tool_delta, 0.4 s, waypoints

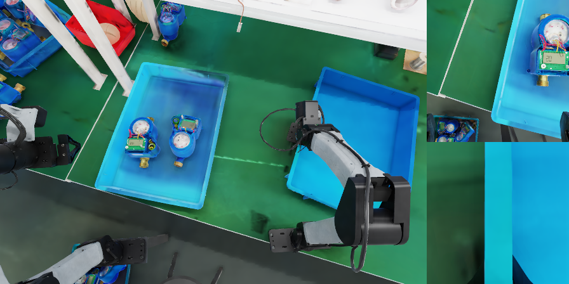R 322 752 305, 31 88 35, 91 -17 -39, 12. L -402 502 176, -2 89 46, 100 -1 6, 98. Camera 802, -2 94 35, 100 2 0

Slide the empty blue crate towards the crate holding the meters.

R490420469509506494488 L500500500
